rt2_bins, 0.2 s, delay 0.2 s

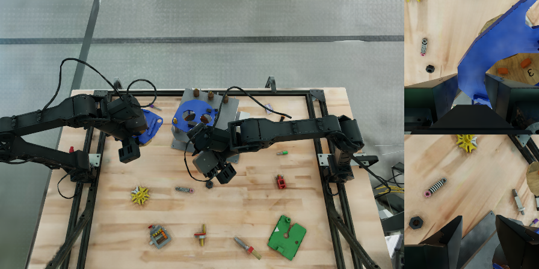R -6 38 210, 6 57 -82, 70 56 45, 32. L 64 231 206, 9 -37 -92, 97 26 -1, 33. Camera -310 19 1023, 43 1 -90, 0 -100 -1

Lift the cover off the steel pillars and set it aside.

0 156 127 128 138 159 84 152 128 128 128 128 128 128 255
